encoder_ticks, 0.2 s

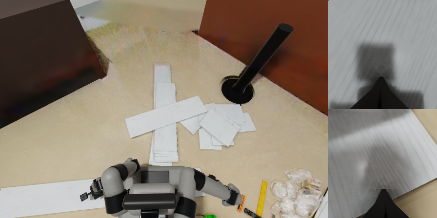R joints 16 73 -40 -55 12 -64 -28, 98 -385 20, 25 68 -69, 94 -34 0, 0. L joints -16 -22 121 -91 -3 36 7, 19 470 20, -24 45 -86, 87 50 2, 0. Camera 34 -36 1331, 49 -3 -87, -2 -100 2
2229,2876,1588,1424,2190,1315,1732,0,1865,1796,3423,1015,2011,2454,2130,0

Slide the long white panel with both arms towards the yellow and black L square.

2232,2874,1595,1436,2200,1314,1724,0,1861,1776,3433,1011,2018,2464,2142,0
